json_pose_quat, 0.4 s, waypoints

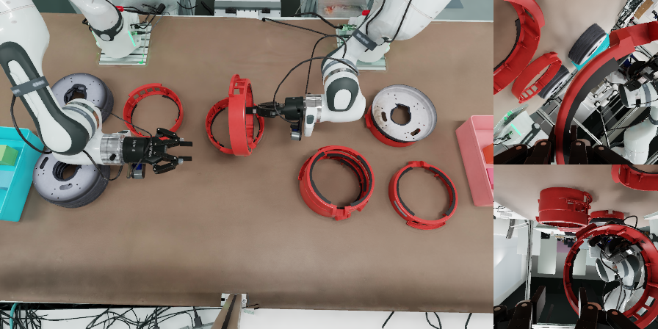R 570 -145 265, -3 100 -9, -100 -3 -2, 41. L 394 32 197, -4 -99 -13, 67 -12 73, 17. Camera 881 24 1056, -33 0 -95, -1 100 0
{"right": {"position": [0.570, -0.145, 0.265], "rotation": [0.476, -0.535, 0.509, 0.478], "gripper": 0.041}, "left": {"position": [0.394, 0.032, 0.197], "rotation": [0.610, 0.706, 0.258, -0.250], "gripper": 0.017}}

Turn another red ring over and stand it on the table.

{"right": {"position": [0.591, -0.113, 0.285], "rotation": [0.498, -0.498, 0.500, 0.504]}, "left": {"position": [0.409, 0.004, 0.216], "rotation": [0.649, 0.646, 0.282, -0.287], "gripper": 0.000}}
